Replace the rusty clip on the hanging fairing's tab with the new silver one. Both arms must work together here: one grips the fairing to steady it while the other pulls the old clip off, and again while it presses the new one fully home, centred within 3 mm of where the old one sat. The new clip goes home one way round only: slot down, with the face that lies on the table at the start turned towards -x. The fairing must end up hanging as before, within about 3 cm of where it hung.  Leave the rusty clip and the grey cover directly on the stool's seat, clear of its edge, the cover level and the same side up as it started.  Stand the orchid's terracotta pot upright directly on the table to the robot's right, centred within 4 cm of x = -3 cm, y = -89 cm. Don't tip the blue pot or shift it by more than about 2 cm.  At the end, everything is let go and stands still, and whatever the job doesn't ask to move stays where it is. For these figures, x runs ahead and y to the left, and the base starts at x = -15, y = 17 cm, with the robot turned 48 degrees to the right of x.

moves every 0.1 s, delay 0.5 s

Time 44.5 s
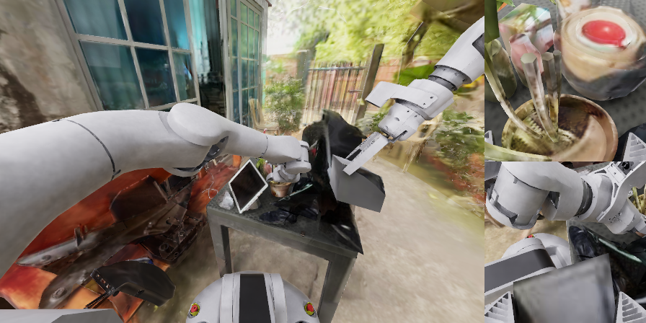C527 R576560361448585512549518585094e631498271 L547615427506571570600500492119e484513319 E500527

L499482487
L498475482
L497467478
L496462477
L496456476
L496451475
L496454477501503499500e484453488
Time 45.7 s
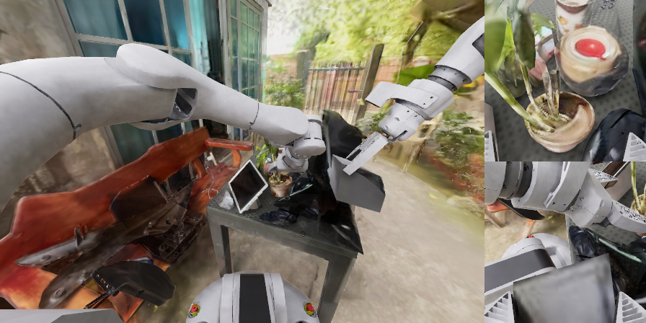C527 R576560361448585512549518585094e631498271 L546592409507571570600499490119e470491320 E500527

L494485487502518499500e466480488
L496483486502519499500
L494485487502518499500
L494486487502518499500
L495486486502519499500
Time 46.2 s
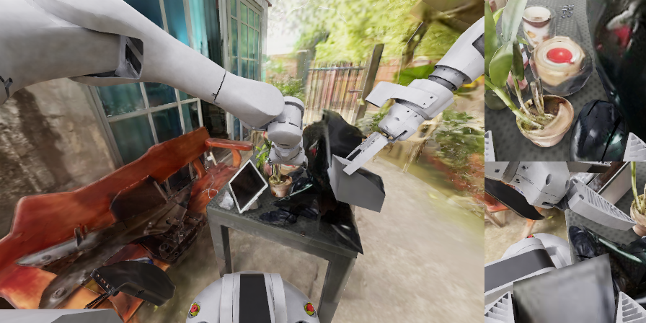C527 R576560361448585512549518585094e631498271 L545580400526569568594498465119e455476315 E500527

L494487486502518499500
L498488486501518499500
L502488486501518498500e477505496
L506489488501518498500e482509500
L508492487500518497500
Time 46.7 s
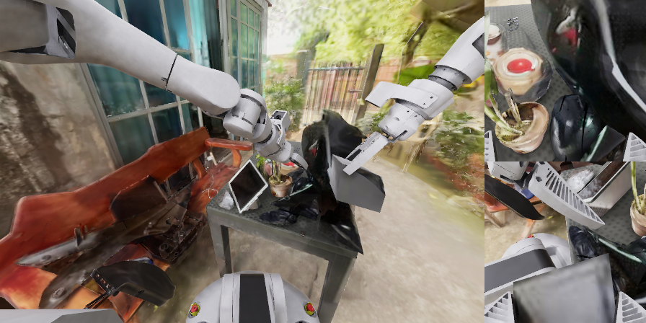C527 R576560361448585512549518585094e631498271 L544573392550565557576499435119e439470311 E500527

L510493487499518497500
L510492487500518498500
L511493487500518498500
L513491486500518497500
L513491486501518497500
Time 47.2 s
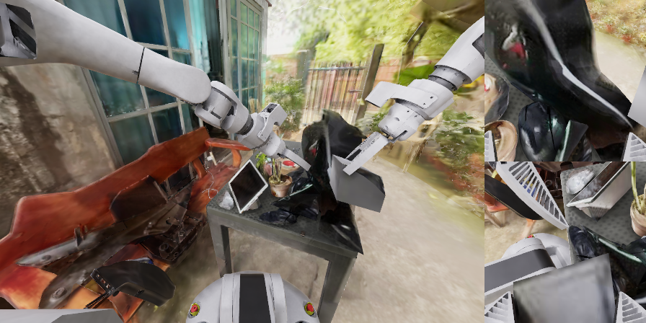C527 R576560361448585512549518585094e631498271 L546566385569562537548499413119e429470308 E500527

L514491486501519497500e510516513
L514492486500518497500e513518515
L511497488499516497500
L508498491500511498500
L508497493500509499500
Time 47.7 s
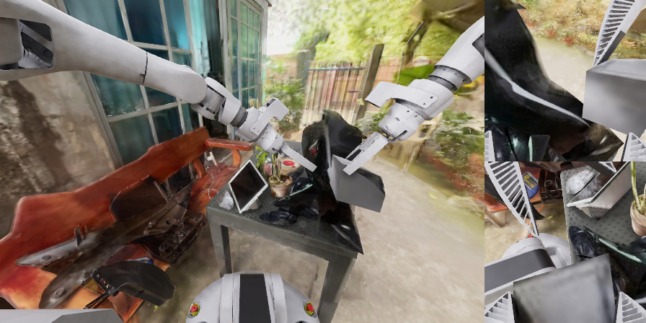C527 R576560361448585512549518585094e631498271 L551562377580559512517498401119e430474312 E500527

L507496492500509499500
L507497493500508498500
L506498494500507499500
L505498495500506499500
L505497495501506499500
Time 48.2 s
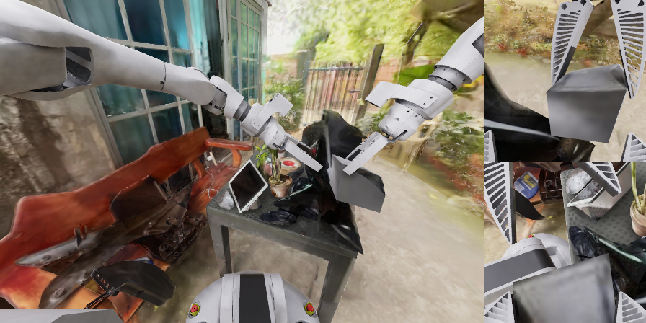C527 R576560361448585512549518585094e631498271 L556558371583555490489498401119e436481317 E500527

L504498495501506499500
L504498495500505499500
L503500497
L502500499
hold
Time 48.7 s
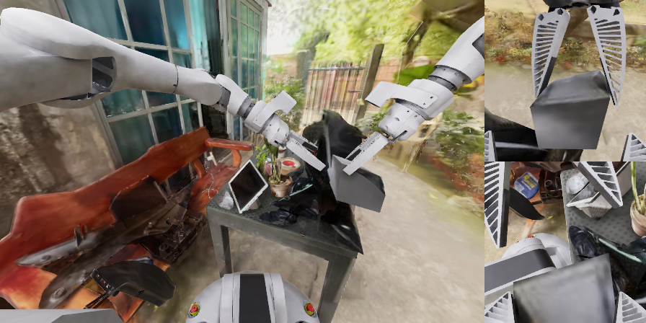C527 R576560361448585512549518585094e631498271 L559556368582554479476499403119e442484320 E500527

hold
hold
L503502497
L506505497
L512511495500498500500
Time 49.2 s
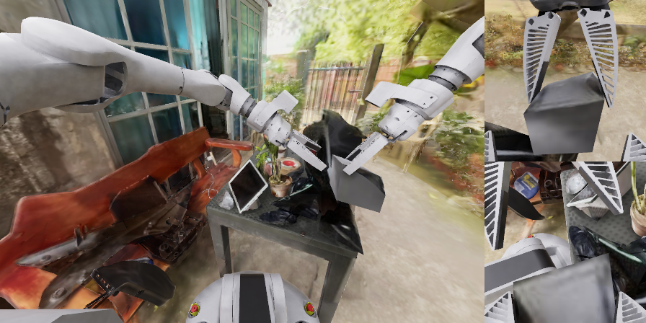C527 R576560361448585512549518585094e631498271 L560556367581553475472499404119e445486321 E500527

Re499489496 L517515493500497500500
Re498486495 L518517491500497500500
R502495503 L518518492499497500500
L517515492
R501501499 L515513493
R502501499 L511509496
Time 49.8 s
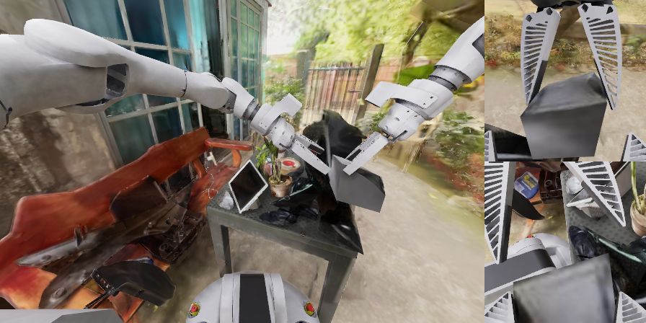C527 R576560361448585511549519585094e631498271 L563559366582553477473500404119e446486321 E500527

Re499490496 L507505497
Re499491497 L504501500499499500491e497503501
R500497502 L502499500500499500491
L498503501500499500483
L499503500499499500483
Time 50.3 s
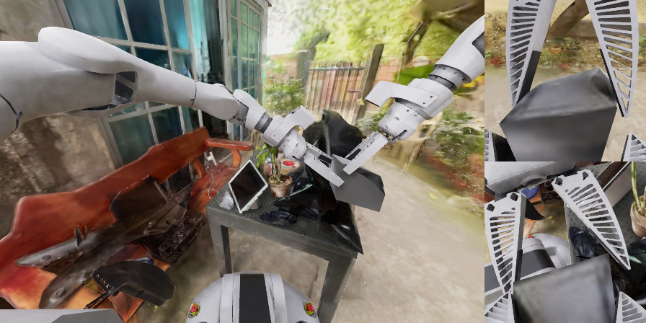C527 R576559361448585512549518585094e630495270 L571566363582553479475500403119e448488322 E500527

L499502499499500501483
L499502498499500501483
L500501498500500500491
L500501499500500500491
L500500499500500500491
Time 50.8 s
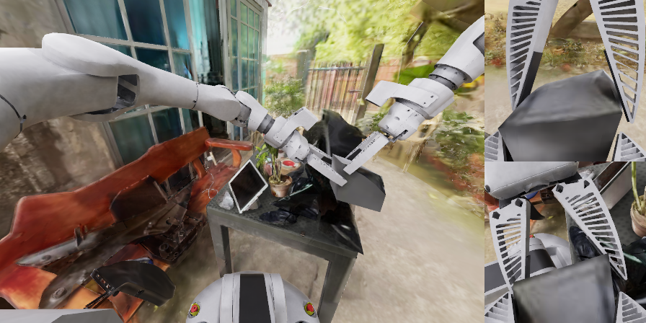C527 R576559361448585512549518585094e630493270 L573566363583553480476500403101e448489322 E500527

hold
R501500501500501500522
R501500501500501500522
R501500500500500500514
R500501498
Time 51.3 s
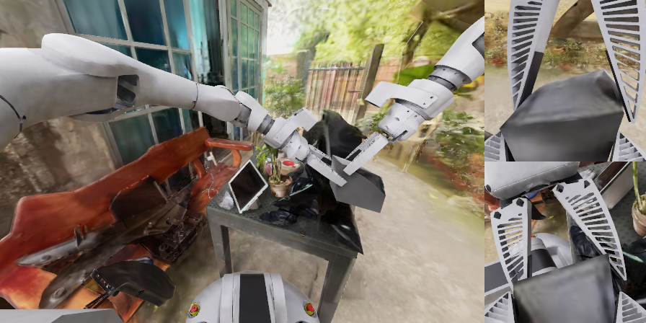C527 R576560361448585511549518585094e630493270 L573567363583553480477500403099e448489322 E500527

R500501498
hold
hold
R507488497
R515475496
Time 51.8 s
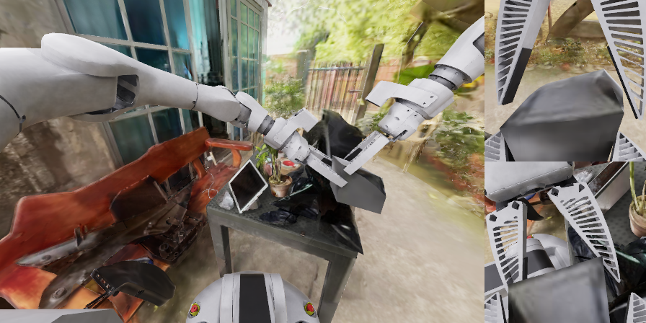C527 R576559361448585512549518585113e630493269 L573567362582553480476500403099e447489322 E500527

R513481500 L494501508
R505493502 L488503514
R502499501 L482506521
R501500501 L477507525
R501500501 L476507526
R501500501 L473505520500496500490
L469504516500494500490
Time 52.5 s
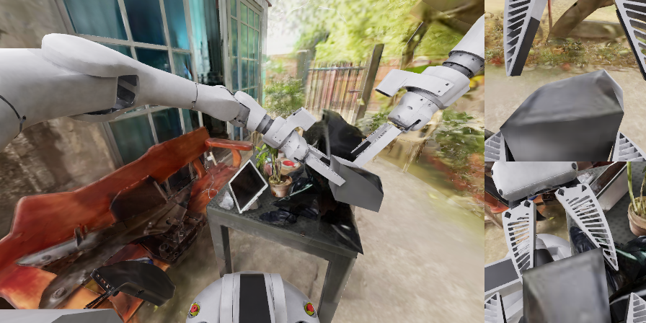C527 R579553360448585512549519585113e630491268 L571567364582553480476500403099e447490323 E500527

L466501516500493500490
R498501501 L466499515500492500490e463499493
R495503502 L464498511500491500490e459498490
R492503501 L461501510499490500490
R493502500 L475500507500494500490
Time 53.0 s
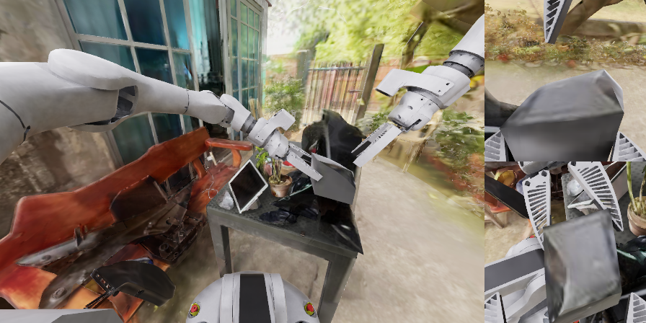C527 R580553360448585512549518585113e630491268 L559570375583553482479499402099e444494323 E500527

R489504500500501500500 L476498508501495500490
R484506502 L469499509501493500490
R482506501501500500500 L462498511500491500490
R488505500 L475498507500494500490
R487505499 L476498507500494500490e478502488
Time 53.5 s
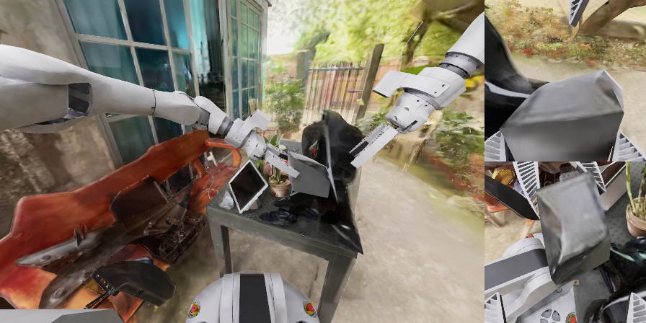C527 R579554361449585512549517585113e630491269 L543570380585553493493499400099e428492320 E500527

R484507501 L469499508500492501490
R481509501500501500500 L462501511500490501490
R488506500 L476500507501494500490
R488505499500500500495 L476498507501494500490
R484507501500500501495 L469499508500492500490
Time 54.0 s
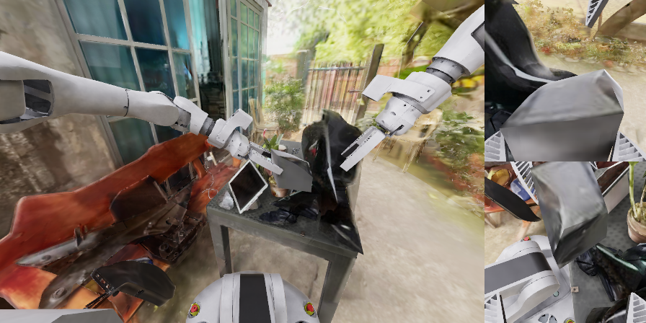C527 R573556362450585514549515586113e630491270 L530569384585552503504499400099e417490314 E500527

R481509500 L462498511500491500490
R488507499 L476498507500495500490
R488506499500501499500 L476498507500494500490e484507486
R484507501 L469500508500492500490e480508481
R482509500 L461504509500490500490
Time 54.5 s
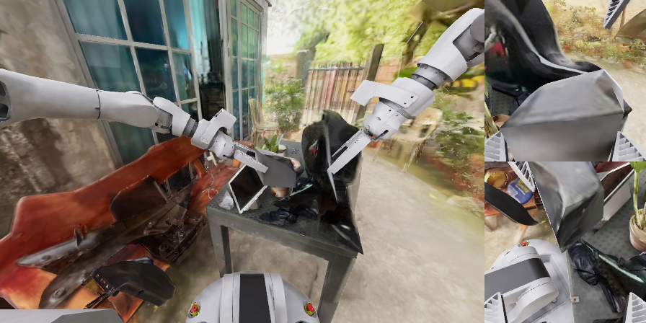C527 R566559364450585516550513586109e629491271 L516569388584553514517499401099e406491307 E500527

R489507499 L475502505500494501490
R489507499500500500500 L476498506500494500490
R484507500 L469499509500493500490
R481508500 L462500511500491501490
R488506499 L476499507501494501490
